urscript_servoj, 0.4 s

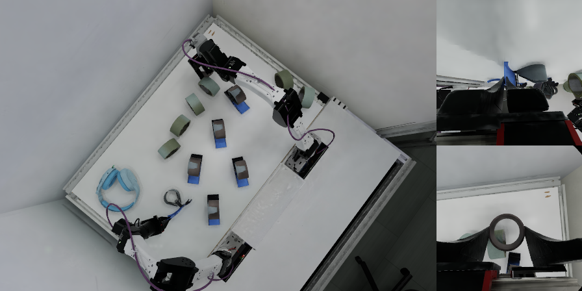R joints -2 134 121 -30 4 6, 612 -313 140, 73 -7 -68, -11 -99 -2, 82. L joints 17 122 85 -69 13 -39, 308 337 42, -18 -29 -94, 84 -54 0, 4. Camera 292 -6 1184, 4 -6 -100, -78 -62 1
servoj([-0.0274, 2.3332, 2.1171, -0.5202, 0.0613, 0.0973]) # right
rq_move(27) # right
servoj([0.2899, 2.1235, 1.4918, -1.2013, 0.2241, -0.6784]) # left
rq_move(245) # left

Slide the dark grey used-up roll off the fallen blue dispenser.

servoj([-0.1121, 2.3463, 2.0477, -0.3168, 0.0150, 0.0557]) # right
rq_move(38) # right
rq_move(255) # left
